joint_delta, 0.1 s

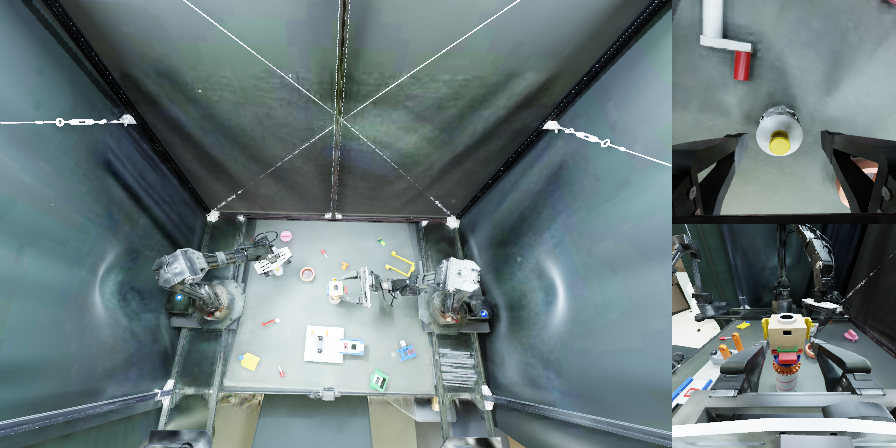R joints -16 11 58 -19 -70 7, 49 -44 160, -6 100 -1, 100 6 -1, 63. L joints 34 -2 43 2 46 -91, 151 235 51, 2 -2 -100, 55 -84 3, 63. Camera -196 16 1252, 43 -2 -90, 1 -100 3

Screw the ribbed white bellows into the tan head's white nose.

R514510482509499494501 L501520509503483496501
